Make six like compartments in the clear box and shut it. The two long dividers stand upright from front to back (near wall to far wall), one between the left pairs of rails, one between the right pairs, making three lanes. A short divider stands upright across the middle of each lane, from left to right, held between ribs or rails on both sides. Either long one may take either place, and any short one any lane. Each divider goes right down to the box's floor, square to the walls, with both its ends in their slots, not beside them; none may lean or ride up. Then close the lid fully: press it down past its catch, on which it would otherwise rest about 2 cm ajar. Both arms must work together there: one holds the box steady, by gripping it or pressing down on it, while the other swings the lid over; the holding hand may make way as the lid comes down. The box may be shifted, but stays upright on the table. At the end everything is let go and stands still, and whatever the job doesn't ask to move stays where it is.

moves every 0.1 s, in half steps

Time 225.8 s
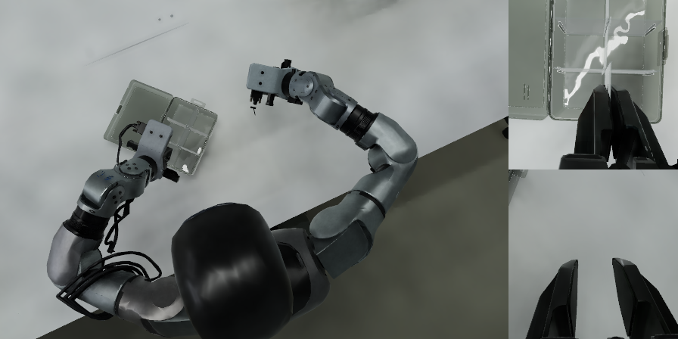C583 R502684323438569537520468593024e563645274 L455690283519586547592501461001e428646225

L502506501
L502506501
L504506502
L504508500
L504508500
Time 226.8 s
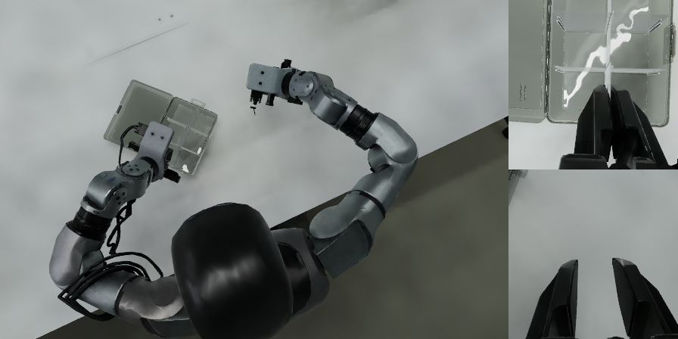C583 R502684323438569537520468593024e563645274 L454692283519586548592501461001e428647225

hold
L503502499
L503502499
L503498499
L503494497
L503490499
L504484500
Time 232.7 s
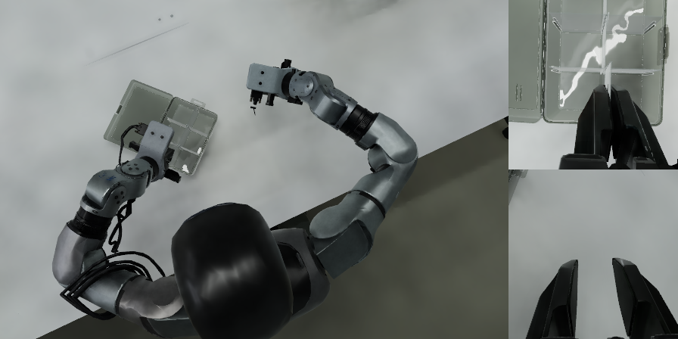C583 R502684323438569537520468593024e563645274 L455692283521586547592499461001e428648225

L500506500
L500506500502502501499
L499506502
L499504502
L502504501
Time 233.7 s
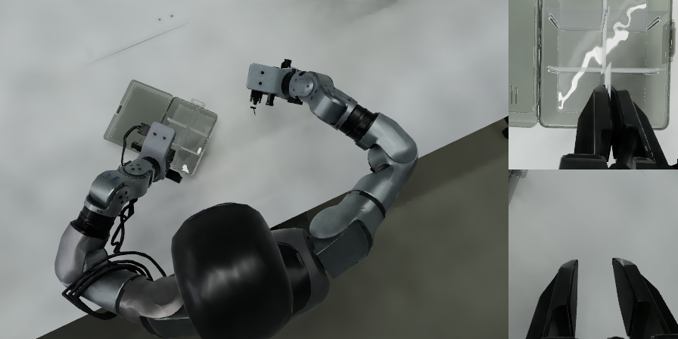C583 R502684323438569537520468593024e563645274 L455695283521586546592499460001e429649225

hold
L498500499
L497500501
hold
L497502501
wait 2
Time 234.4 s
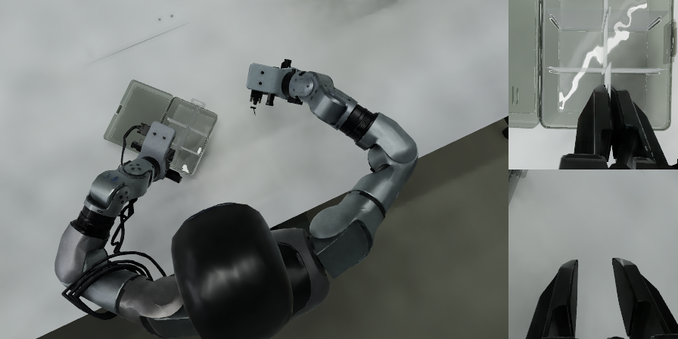C583 R502684323438569537520468593024e563645274 L455695283521586547592500460001e429649225

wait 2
L500502500
L500504500
L500506500
L501508498
L501508498
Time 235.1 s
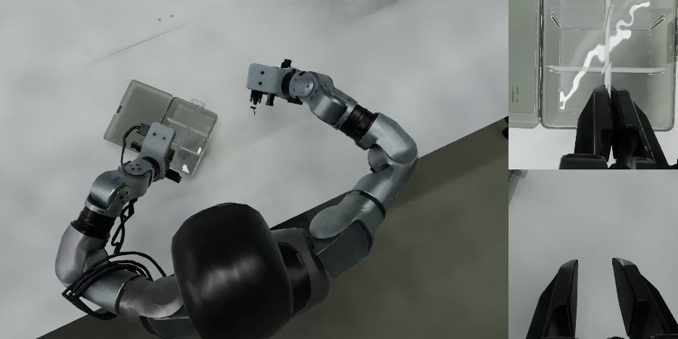C583 R502684323438569537520468593024e563645274 L455696284520586547592500460001e429650225

L503506499503502499499
L500500500500500500499
L500500500
hold
hold
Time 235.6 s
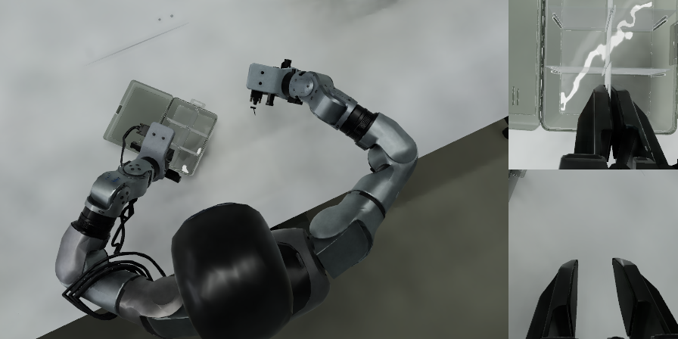C583 R502684323438569537520468593024e563645274 L454696284520586547592500461001e429650225

hold
L503496499
L503494499
L502494501503500499499
L500492500
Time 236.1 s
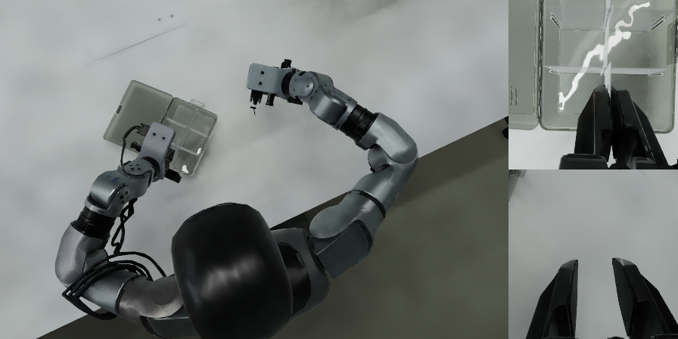C583 R502684323438569537520468593024e563645274 L455696283521586547592500460001e428650225

L502490501505500498499
L502490501
L502492501505500498499
L503492499
L503494499
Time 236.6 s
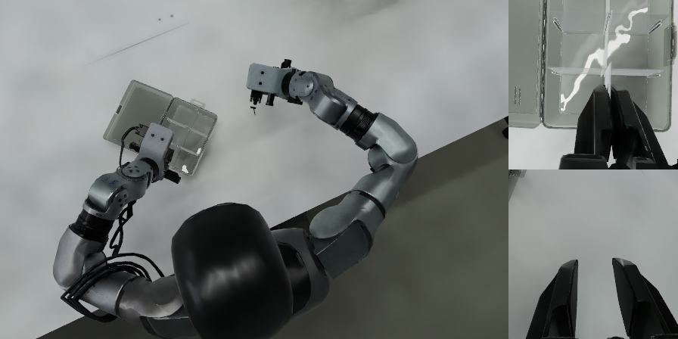C583 R502684323438569537520468593024e563645274 L455694283521585549592500460001e428649224

L503496499
L502500501
hold
hold
hold
hold
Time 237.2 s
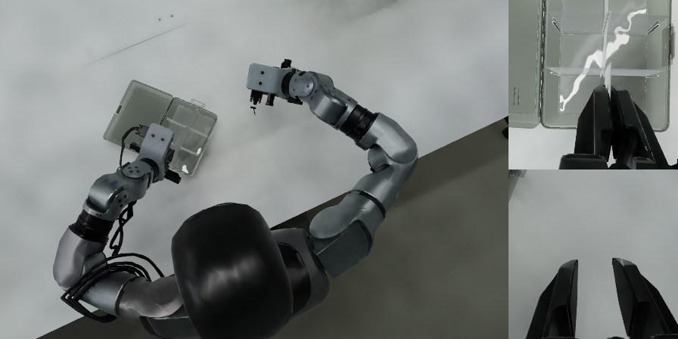C583 R502684323438569537520468593024e563645274 L455694283521584549592500460001e428649223

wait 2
L500502500
hold
L499502497
L499502497
L499502497
hold
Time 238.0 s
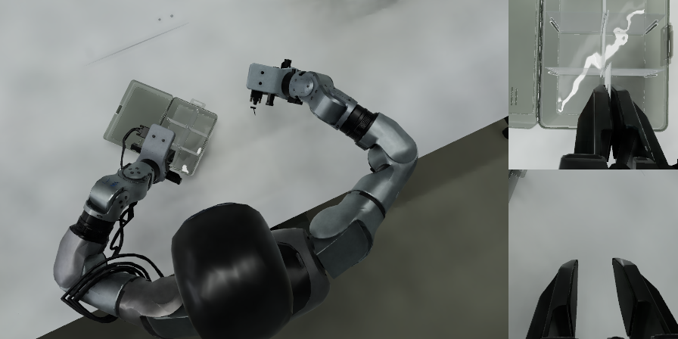C583 R502684323438569537520468593024e563645274 L455694283521584549592500460001e428650223

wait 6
L498502499
hold
L500504500
hold
hold
hold
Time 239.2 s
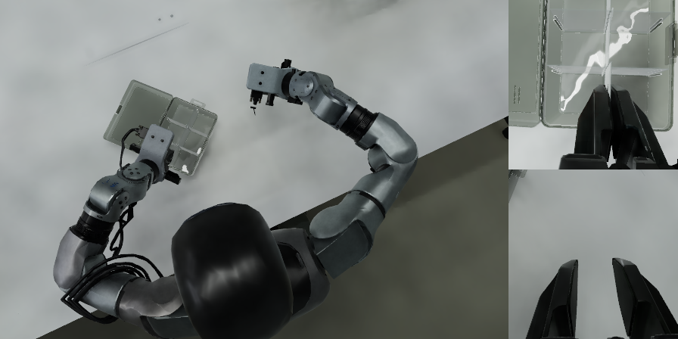C583 R502684323438569537520468593024e563645274 L455695283521584550592500461001e428650223

hold
hold
hold
L503502499
L503504499
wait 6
L500502500
L500504500
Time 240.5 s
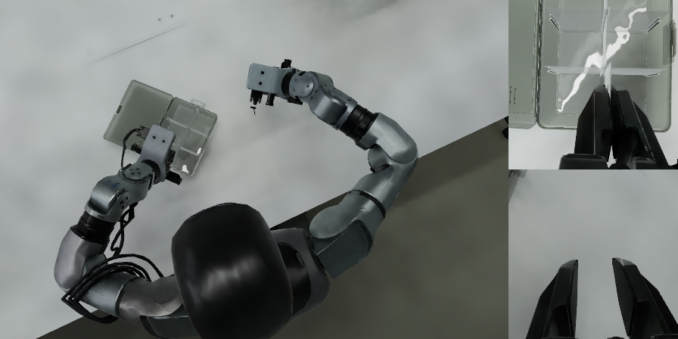C583 R502684323438569537520468593024e563645274 L455695283521584550592500460001e428650223

L498504499
L498504499
hold
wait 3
L496500500
L496500500
